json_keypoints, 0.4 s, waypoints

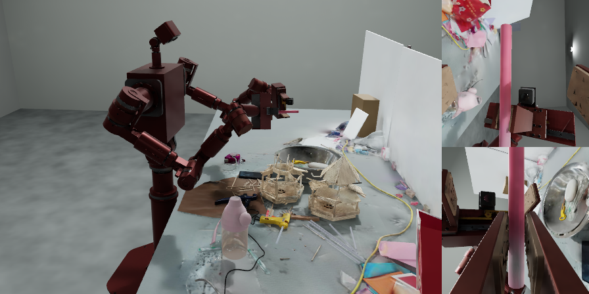R 537 -103 420, 49 84 -23, 7 -30 -95, 10. L 575 -53 431, 35 -94 -3, -9 -6 99, 74. Base. Head 1 55. Camera 633 -1760 868, -18 92 -34, 98 19 0
{"right": {"points": [477.6, -203.7, 447.5, 535.7, -98.5, 434.3, 537.7, -107.2, 406.2]}, "left": {"points": [533.4, 59.0, 433.7, 571.0, -56.2, 477.4, 579.1, -50.7, 383.9]}, "base": [0.0, 0.0, 0.000], "head": [0.016, 0.961]}

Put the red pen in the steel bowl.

{"right": {"points": [476.8, -203.2, 447.9, 534.9, -99.1, 431.0, 536.3, -104.9, 411.9]}, "left": {"points": [533.3, 59.0, 433.7, 571.1, -56.2, 476.2, 578.8, -50.8, 385.0]}}
